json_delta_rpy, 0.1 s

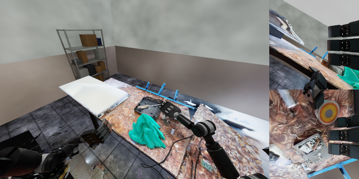R 552 -290 41, -2 -48 -87, -97 22 -10, 37, tips -110 -62 133, -116 -120 130, -80 -124 131, -56 -141 123. L 480 208 28, 94 -28 -20, 7 -39 92, 33, tips -111 67 130, -102 104 129, -78 123 129, -55 142 122. Base. Camera 34 1 689, 83 0 -55, 0 -100 0

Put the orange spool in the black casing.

{"left": {"grip": 0.28}}
